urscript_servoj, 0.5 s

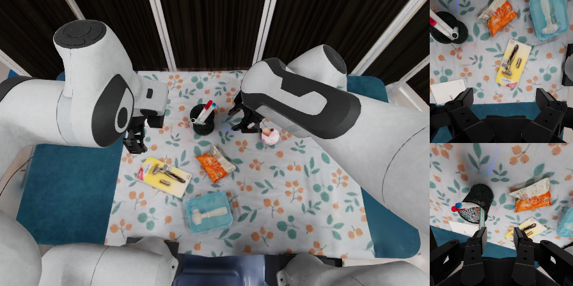R joints 26 -5 -3 -142 47 138 13, 423 20 224, -3 52 -85, -94 -31 -16, 38. L joints 1 -40 -1 -155 -1 113 44, 325 248 302, -3 -1 -100, -100 -3 3, 85. Camera 98 36 890, 35 5 -94, 11 -99 -2
servoj([0.4541, -0.0947, -0.0459, -2.4769, 0.8178, 2.4092, 0.2207]) # right
rq_move(142) # right
servoj([0.0122, -0.6898, -0.0142, -2.6973, -0.0185, 1.9750, 0.7708]) # left
rq_move(0) # left

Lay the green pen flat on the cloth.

servoj([0.4935, 0.1313, -0.0230, -2.3100, 1.0327, 2.4145, 0.0046]) # right
rq_move(140) # right
